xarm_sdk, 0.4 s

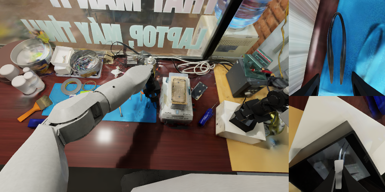R 298 -489 151, 0 0 -100, 100 5 0, 8. L 576 -97 21, -17 -15 -97, -1 99 -15, 46. Base. Head -12 62. Camera 170 47 818, 46 -10 -88, -21 -98 0
right.set_servo_cartesian([297.8, -489.1, 151.4, -180.0, -0.2, 92.9])
right.set_gripper_position(76)
left.set_servo_cartesian([576.5, -96.8, 21.3, -171.0, -9.8, 178.9])
left.set_gripper_position(431)
base.move(0.0, 0.0, 0.0)
head.move(-12.3, 62.0)

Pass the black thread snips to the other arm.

right.set_servo_cartesian([297.9, -489.1, 151.5, -180.0, -0.1, 92.9])
right.set_gripper_position(0)
left.set_servo_cartesian([573.0, -94.5, 21.4, -171.0, -9.8, 178.9])
left.set_gripper_position(438)
